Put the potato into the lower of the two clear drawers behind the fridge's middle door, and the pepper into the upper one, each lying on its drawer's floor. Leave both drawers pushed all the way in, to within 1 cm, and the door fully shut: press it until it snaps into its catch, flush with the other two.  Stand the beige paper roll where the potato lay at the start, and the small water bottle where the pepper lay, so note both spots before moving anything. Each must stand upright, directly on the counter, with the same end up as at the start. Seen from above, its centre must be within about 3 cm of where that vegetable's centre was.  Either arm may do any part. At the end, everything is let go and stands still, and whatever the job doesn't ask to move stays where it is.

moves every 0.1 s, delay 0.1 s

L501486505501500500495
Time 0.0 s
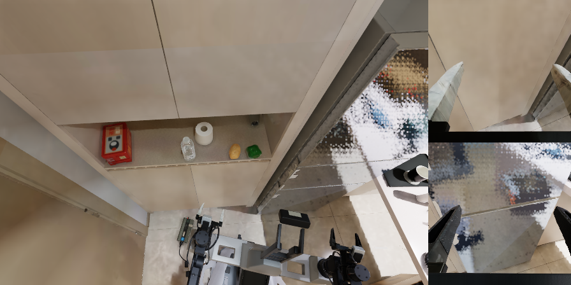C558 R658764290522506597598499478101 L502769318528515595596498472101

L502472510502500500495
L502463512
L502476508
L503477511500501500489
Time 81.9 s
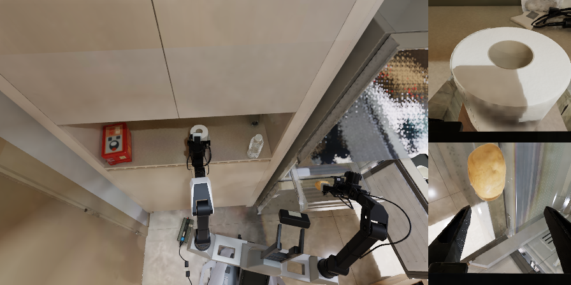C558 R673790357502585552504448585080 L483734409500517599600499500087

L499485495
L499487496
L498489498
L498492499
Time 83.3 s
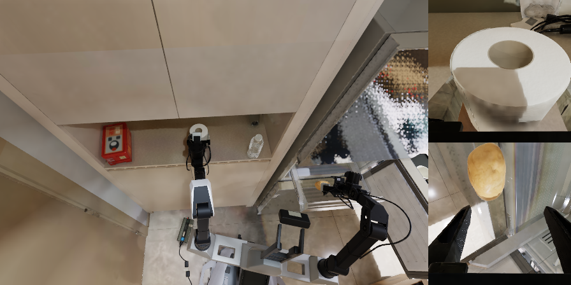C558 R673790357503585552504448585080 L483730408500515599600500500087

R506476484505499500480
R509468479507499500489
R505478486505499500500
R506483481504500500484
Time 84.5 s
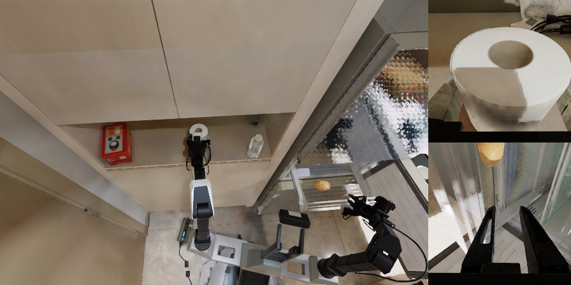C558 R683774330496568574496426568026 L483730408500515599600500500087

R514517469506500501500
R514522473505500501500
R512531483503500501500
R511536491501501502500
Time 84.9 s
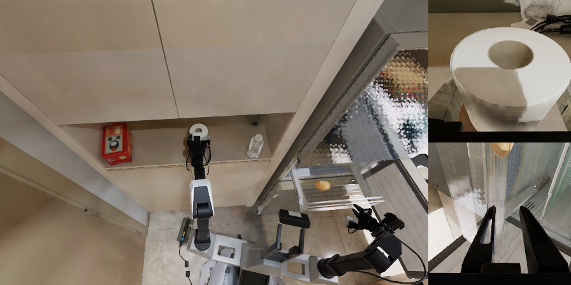C558 R689781320496561579493421561026 L483730408500515599600500500087

R509539496501500503500 L509500497500504500490
R509539497 L519500493500507500490
R508539498500501502500 L524500490500509500490
R507538499 L526500489500509501490
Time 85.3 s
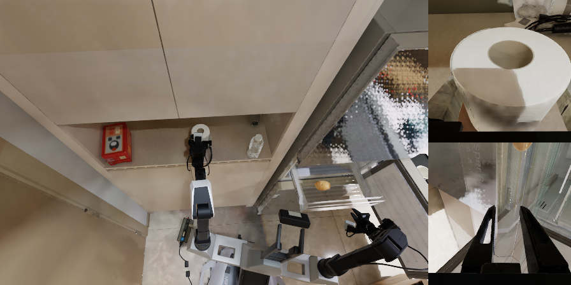C558 R693795319495560580494420559026 L488730406507515599600499493087

R506535506501500502500 L525501490499509501490
R507533514 L525501490499509500490
R504524524 L525501490500509500490
R502517531 L525502489500509500490
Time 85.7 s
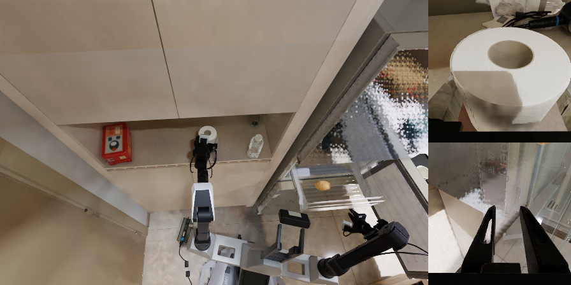C558 R696807323495560580497420560026 L497730403519514597598500481087

R500507537502498500500 L525502489499509500490
R498501541504498499500 L525501490499509500490
R496499541504498499500 L525501490500509500490
R496499541504498499500 L525502489500509500490
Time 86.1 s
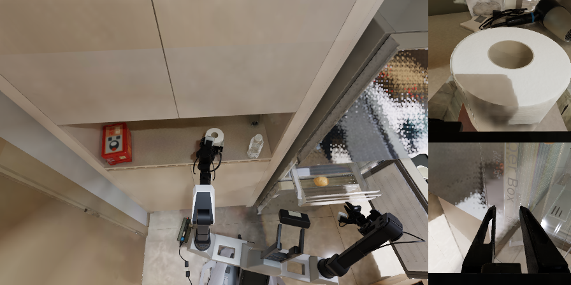C558 R696809337495558581497419558026 L507729400530514594595500470087

R496499541504498499500 L525502489499510500490
R496498541504498499500 L525501489499510500490
R496498541504498499500 L525501490500509500490
R496498541504498499500 L525502490500509501490
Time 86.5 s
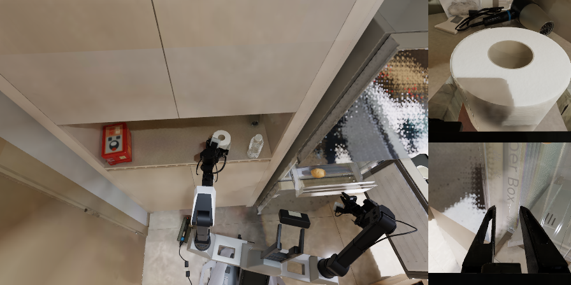C558 R696809349495556583497417556026 L515730397540515590591499459087

R496498541504499500500 L525503489500509501490
R496498541504499500500 L525504489499508500490
R495498542504499499500 L523508490499507500490
R495498542504499499500 L522512490499505500490
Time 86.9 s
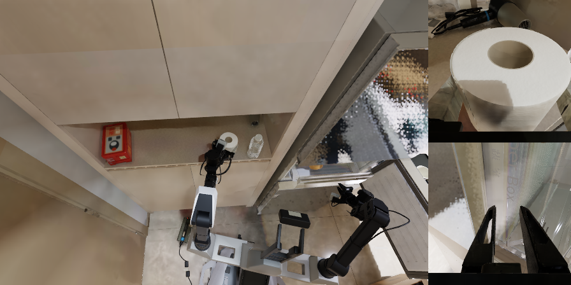C558 R695809366495552585497415552026 L525730393551514585586500449087

R496498527503498500500 L513511494
R496498523 L510512496
R497499523 L507512497500501500490
R496498526503499500500 L509513496
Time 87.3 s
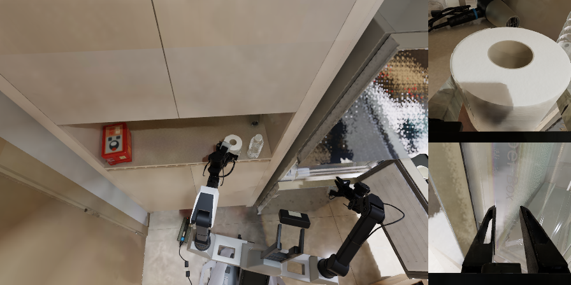C558 R694809374494551586497414551026 L529733391553514584585500447087

R496498518503499500500 L505511497
R496498515 L503509498
R497499514 L502507499
R497498515 L502508499
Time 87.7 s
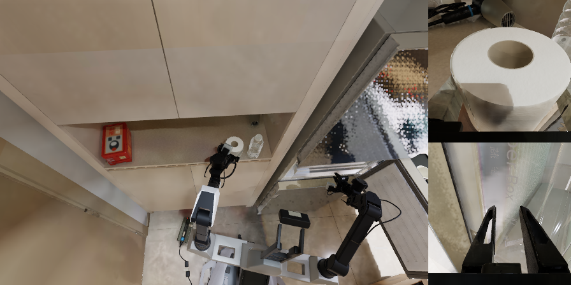C558 R694809380494550587497413550026 L531735390553513583584500446087

R497498513502500500500 L502509499
R497499512 L502508499
R497498511 L502507498
R497498511 L501507498
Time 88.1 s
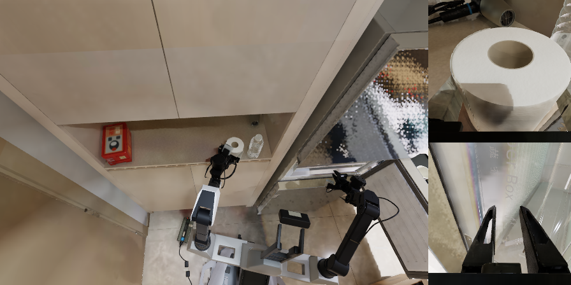C558 R693809384494549587497413549025 L532737390553514583584499446087

R497499510502499500500 L501506499
R497499508 L501506499
R497499505 L501505499
R497498503 L501505499
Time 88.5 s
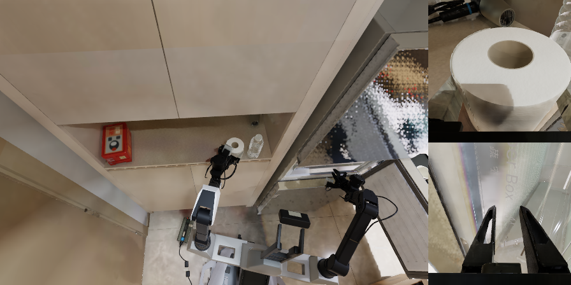C558 R693809386494548587497412548025 L532738390553514583584500446087

R497498503 L501505499
R497498503 L501504499
R498499503 L501504499
R498499503 L500504499
R498498503 L500503499
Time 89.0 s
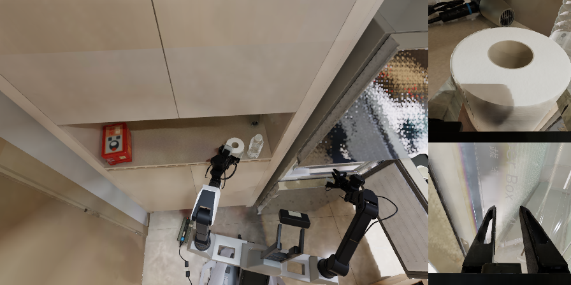C558 R693809386494548587497412548025 L532738390553513584584500446087

R498498503 L500502500
R498498503
R498498503
R498498503
R498498503
R500489491501504502494 L500500500500501500515
R503481479501508505494 L500500500500501500515
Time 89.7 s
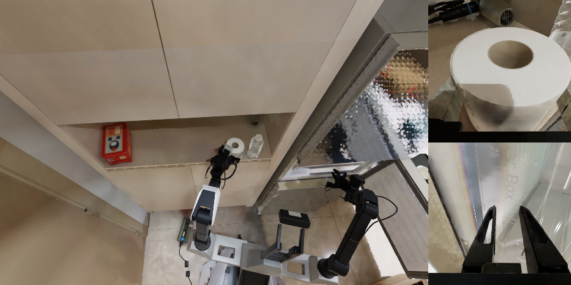C558 R693808386495547588499412547023 L532738390554513583584500446088

R505476469500510507500 L499500500500500500513
R506485475499508505500
R507486475499508505489
R508484470499510506489
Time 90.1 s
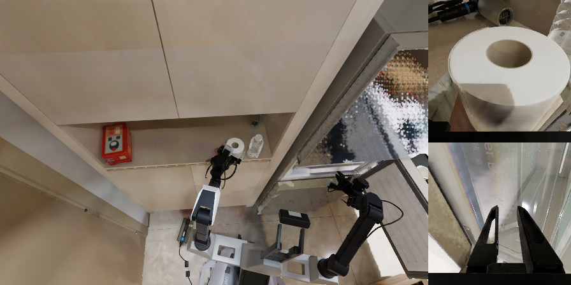C558 R694800378501546589511412545015 L532738390554514583584500445100

R509479465499512507494
R507484476500508504500
R507485477500508504500 L496499494
R510483473500511507500 L492498488
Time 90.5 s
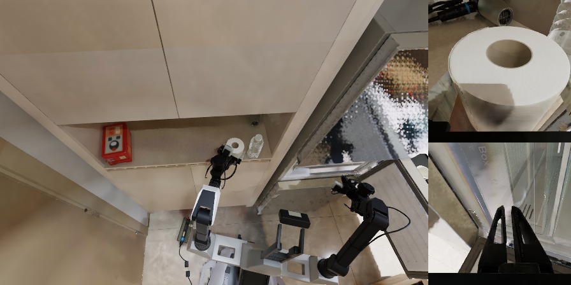C558 R696793369508545589523412542008 L532739389554514583584499446100

R511478469500512508500 L490496485
R512476470501512507500 L489495483
R513477470501513508500 L487497481
R512479473501512507500 L488496482
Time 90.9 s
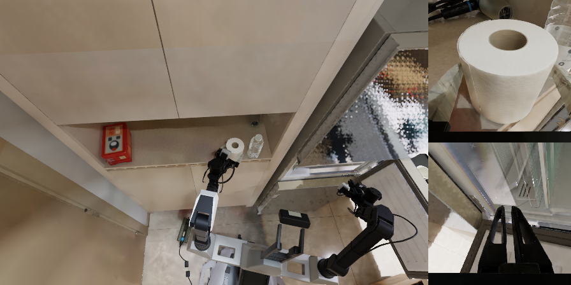C558 R701783359518544588539415534008 L528737383554514583584500445100

R512477474502512507492 L488494482
R513476473502513508492 L488492482
R513479476502512506500 L489491484
R515475474502514507500 L485480479
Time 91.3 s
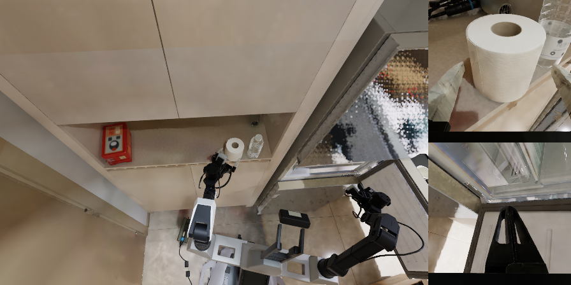C558 R705772350528541587551417523000 L524735376554514583584500446100

R517471469503517510500 L482470473
R519465466504518510500 L479457470
R519462467504517509500 L479453471503499500500
R518467469503516508500 L487470483
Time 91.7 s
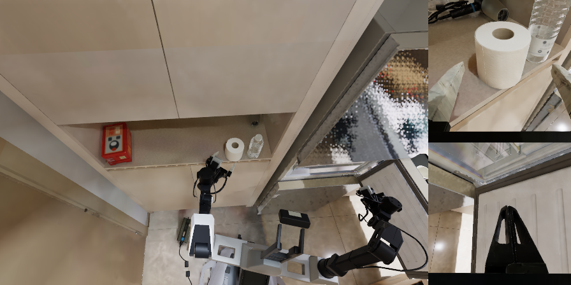C558 R712761339540543581567426506000 L517724365555516582583498444100

R517470472504515507500 L494486494
R514478477503512506500 L499498500
R515480476502512506500
R516480473503514508500
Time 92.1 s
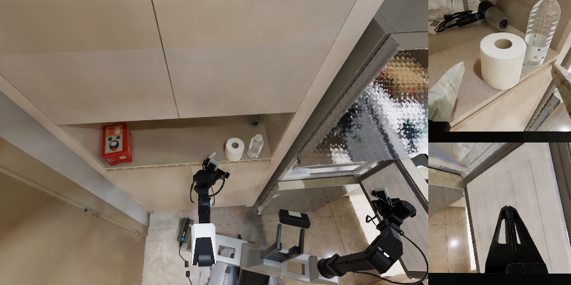C558 R718751330550543575574433490000 L515719364554513583584500446100

R515481475503512506500
R517483474504512505500
R519485471504513507500
R512491479502509505500
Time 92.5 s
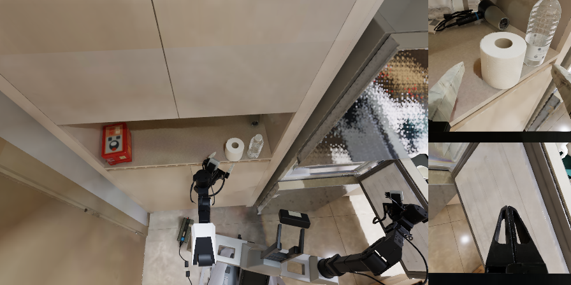C558 R724744322557543570576440475000 L515720364554514583584500446100

R513491480503508505500
R516491475504511507500
R523489468505514506500
R523490468505513506500
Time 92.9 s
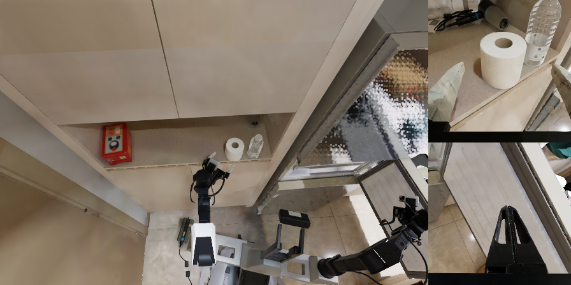C558 R730739314563543564575447461000 L515720364554514583584500446100

R524494468505512507500
R524495468506513507500
R524496467506513507500
R523495468506512506500
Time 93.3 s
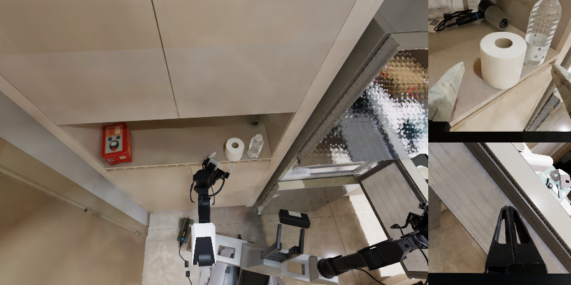C558 R740734302571542557571458443000 L515720364554514583584500446100

R524495467506513507500
R524496468506513507500
R525496469506512507500
R525497469506512507500
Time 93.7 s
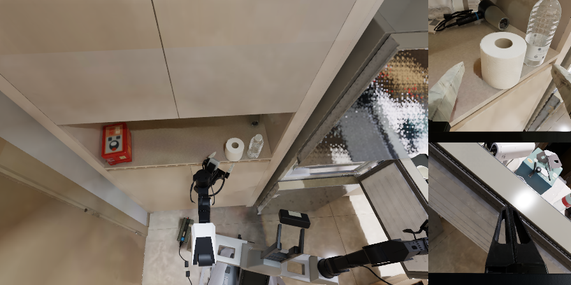C558 R749731291576543549563470428000 L515720364554514583584500446100

R528499472505512507500
R531501475505512506500
R534504481505511506500
R535507484505511506500
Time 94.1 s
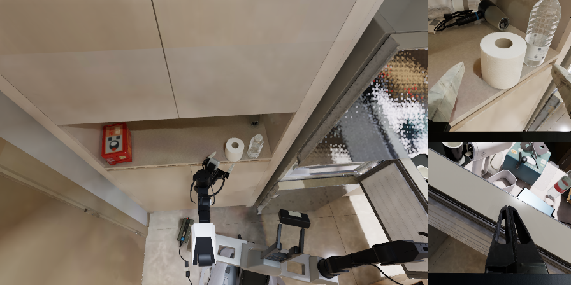C558 R761729282580544541553480417000 L515720364554514583584500446100

R536509488504510505500
R536510489504509505500
R537510490504509505500
R537510490504509505500
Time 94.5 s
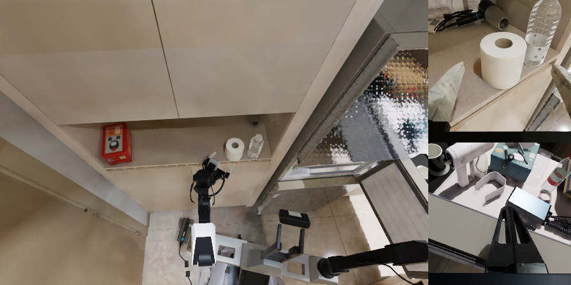C558 R775731279582546533543488410000 L515720364554514583584500446100

R522508493503506503500
R517513494502506505500
R515515494501506507500
R516517495501506508500
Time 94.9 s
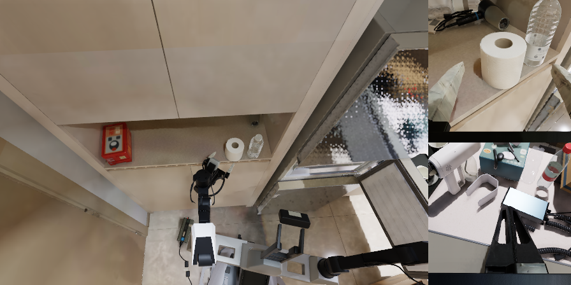C558 R783733277583548528536493407000 L515720364554514583584500446100

R509520496501505508500
R503518498500503507500
R499516498500502507500
R499512498500502506500
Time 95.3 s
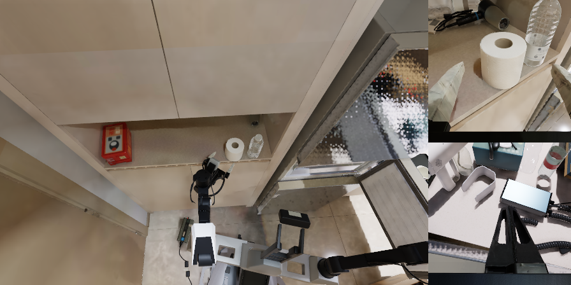C558 R787739276580555525531497405000 L515720364554514583584500446100

R499511497500502505500
R499513497499502505500
R498513497499502505500
R498512498500502505500
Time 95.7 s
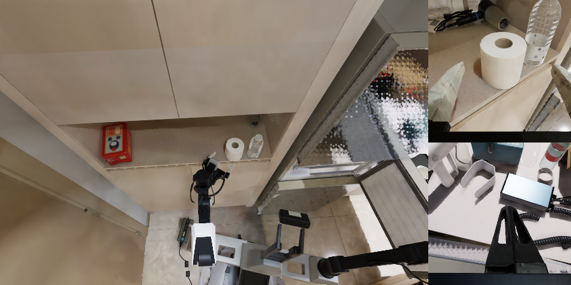C558 R787742276578559523529498404000 L515720364554514583584500446100

R498509498500501504500
R498506498
R498504498
R498504498
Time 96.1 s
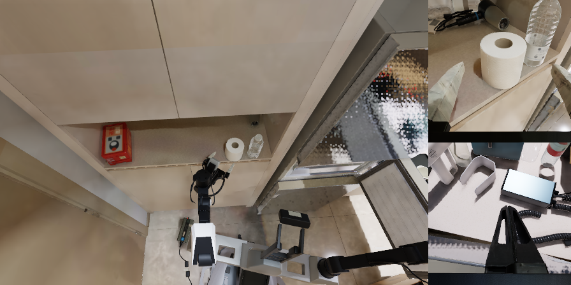C558 R787744276577560522529499404000 L515720364554514583584500446100

R498504498
R498504497
R499504498
R499502498
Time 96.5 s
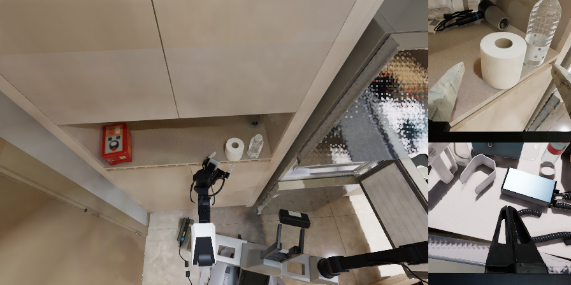C558 R787744276576561522529499404000 L515720364554514583584500446100

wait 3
R486501496499501503500
R473503493499501505500
R464501492498500506500
R461503491498500507500
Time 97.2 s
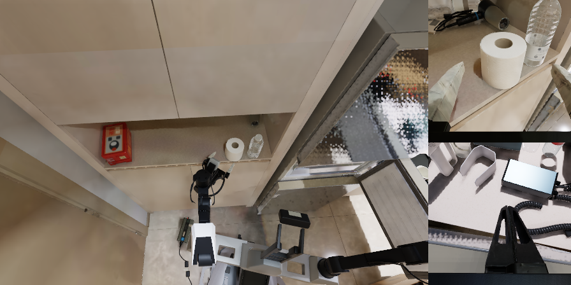C558 R779745274573565521528499404000 L515720364554514583584500446100

R461504495499500506500
R460504497499499505500
R460504500499499505500
R460502501499499504500
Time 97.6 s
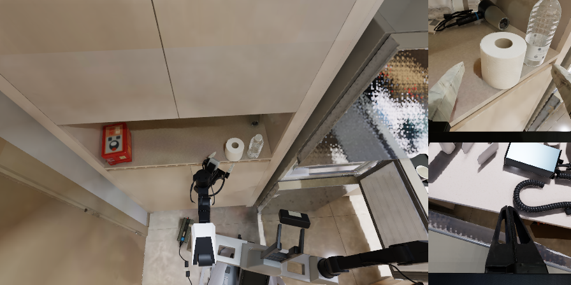C558 R764746273568570520529500404000 L515720364554514583584500446100

R461501503499498503500
R460500505499497502500
R461500507499496502500
R461500508499496502500
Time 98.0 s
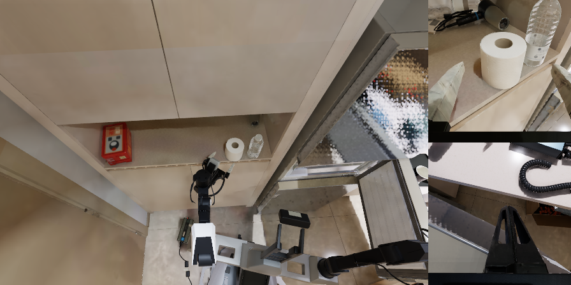C558 R751747274565573521531499405000 L515720364554514583584500446100

R461500509499496502500
R461500509499495502500
R461501510500495502500
R461501511500496501500
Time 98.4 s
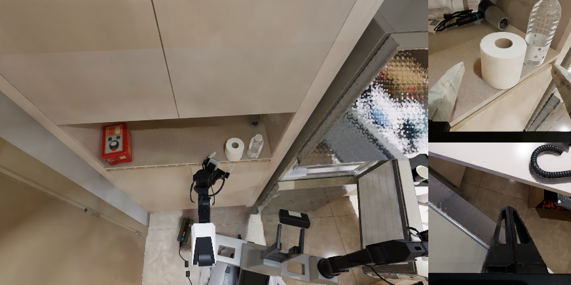C558 R737747277562575523536499407000 L515720364554514583584500446100

R462500512500496501500
R461500512500496501500
R462500512500495501500
R462500512499495500500
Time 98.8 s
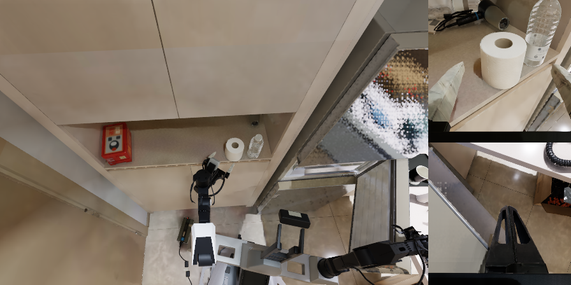C558 R721747282559576527542500409000 L515720364554514583584500446100

R463500513499493500500
R463500514500491500500
R463501514500489500500
R463500515500487500500
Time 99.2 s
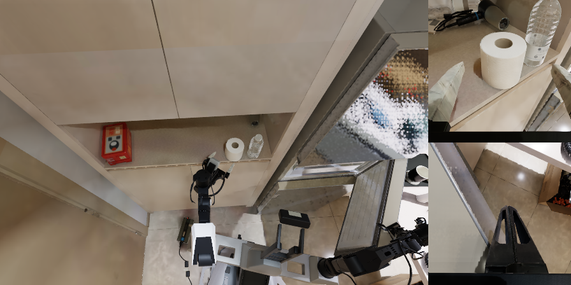C558 R707747287556576533552499414000 L515720364554514583584500446100

R464500516500485500500
R464500517501484500500
R465500518501483499500
R465501519501482499500
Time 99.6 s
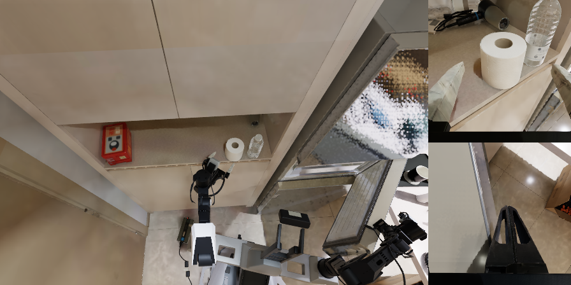C558 R693747294548576544568500427000 L515720364554514583584500446100

R465502520502481498500
R466502521503481498500
R467501523504481498500
R468501524505480497500
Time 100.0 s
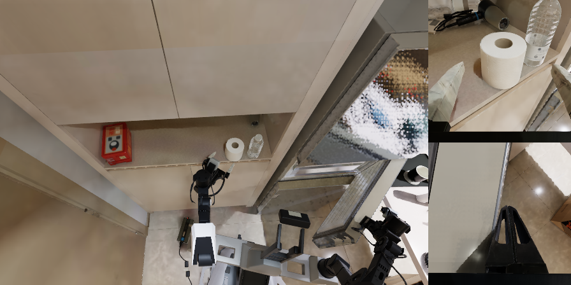C558 R680748302537574556584500445000 L515720364554514583584500446100

R468503525506480497500
R468504525506482498500
R469505526506482498500
R469505527507482498500
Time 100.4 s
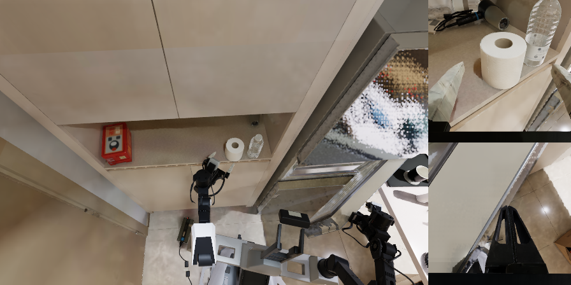C558 R668749311524568570595499468000 L515720364554514583584500446100

R471506527507484498500
R472507527507486499500
R474508529507487499500
R475508530507488499500
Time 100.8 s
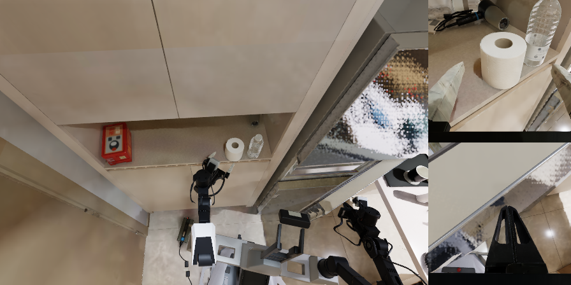C558 R658751322511559580599500487000 L515720364554514583584500446100

R477509530507490500500
R477509530507491500500
R479508532506492499500
R480507533506492499500
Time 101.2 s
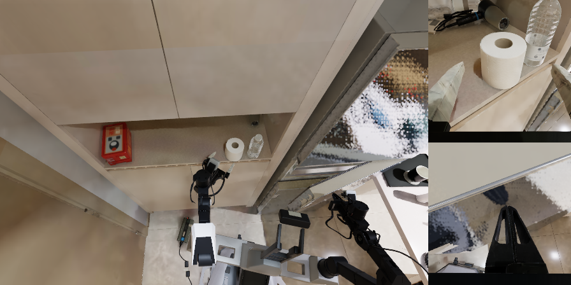C558 R650753333502551586600500498000 L515720364554514583584500446100

R483506535506494500500
R485506535505496501500
R486505536505496500500
R491504522503497500500
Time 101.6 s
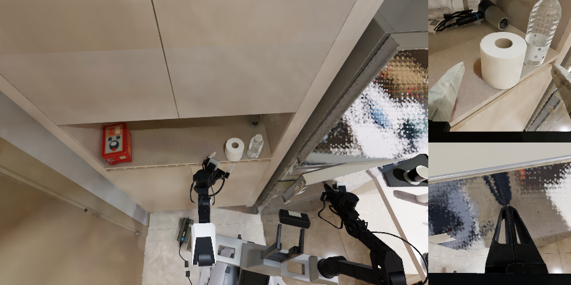C558 R644756348495544590600500505000 L515720364554514583584500446100

R493501520503498501500
R494498521504498501500
R493499523504498500500
R494501519
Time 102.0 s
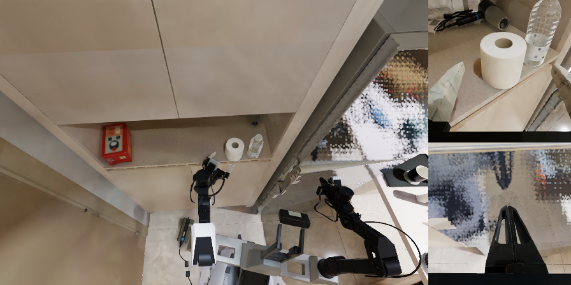C558 R642756355493541591600500508000 L515720364554514583584500446100

R495499516503499500500
R496498513503499500500
R497499508
R498499507
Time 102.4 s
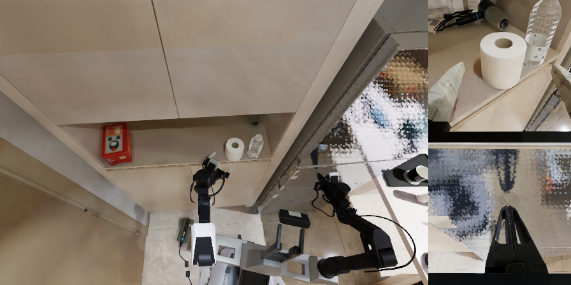C558 R640756360492539592600500509000 L515720364554514583584500446100

R498497508
R498498507
R498498507
R498499507
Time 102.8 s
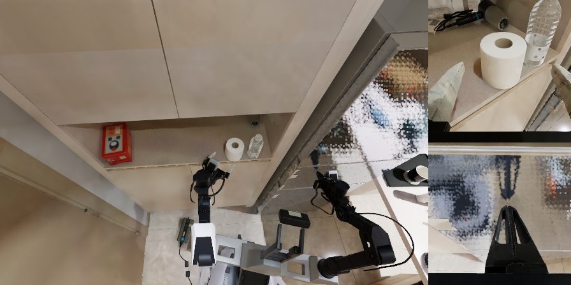C558 R640756362492538592600500509000 L515720364554514583584500446100

R498499506
R499499504
R499500503
R499500503
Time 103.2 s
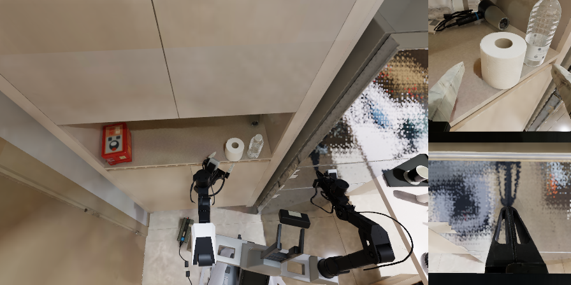C558 R640756363492539592600500509000 L515720364554514583584500446100

R499499503
R499499503
R499499503
R499499503
R499499503
R499499503
R499499503
R499499503
R499499503
R499499503
R500491490501500500514
R501482478500500500514
R501468470496499500536
R501460469492499499527
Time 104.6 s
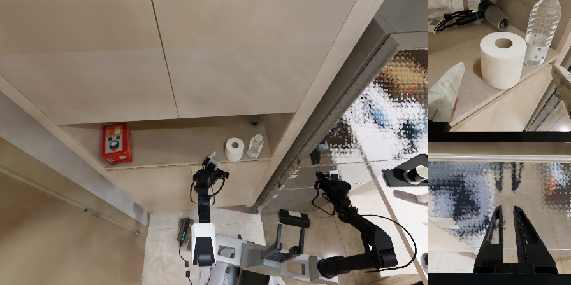C558 R640752357492543590600499510025 L515720364554514583584500446100

R501451472490499499540
R501448473488498499532
R502448474487498499540
R501448474487499499535
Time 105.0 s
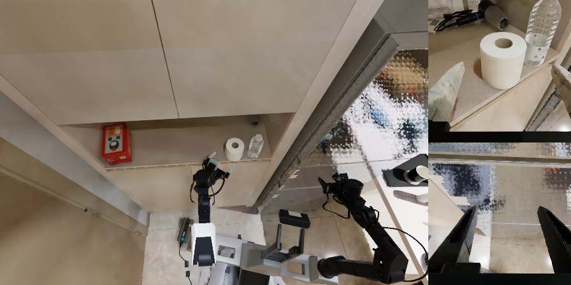C558 R641735345491559580599499512079 L515720364554514583584500446100

R500466485493499500522
R499486496499499500506
hold
R500502499
